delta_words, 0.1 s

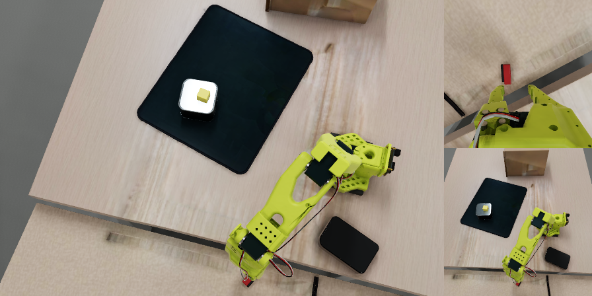R 42 817 65, -3 100 -5, -72 1 70, 30. Camera 825, 0 95 32, 100 0 0

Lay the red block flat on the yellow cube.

R right 8 down 20 near 17 tipaway 1 ccw 3 tipright 1 open 1
